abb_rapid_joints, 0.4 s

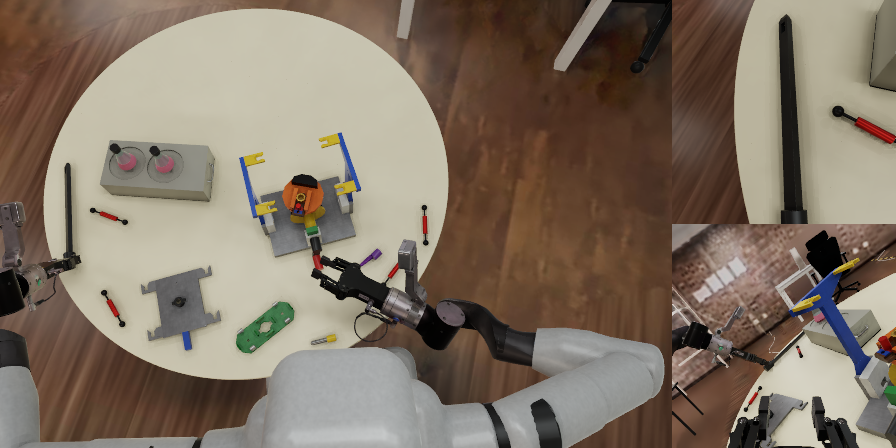R joints 24 61 -78 -123 74 -25 3, 317 8 193, 54 84 4, 70 -43 -56, 36. L joints -11 73 19 -66 -63 46 -16, 444 609 42, 49 4 -87, 9 -100 0, 37. Camera 63 -4 1176, 33 -2 -94, -11 -99 -2
T_ROB_R: MoveAbsJ [24.0,60.9,-77.9,-123.2,73.6,-25.0,3.4], vmax, fine, tool0;
T_ROB_R: g_MoveTo 35.9;
T_ROB_L: MoveAbsJ [-11.0,72.5,18.8,-66.3,-62.6,46.4,-16.0], vmax, fine, tool0;
T_ROB_L: g_MoveTo 37.0;

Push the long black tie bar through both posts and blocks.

T_ROB_R: g_MoveTo 36.4;
T_ROB_L: MoveAbsJ [-13.8,70.5,20.7,-64.0,-60.1,46.3,-17.2], vmax, fine, tool0;
T_ROB_L: g_MoveTo 37.4;
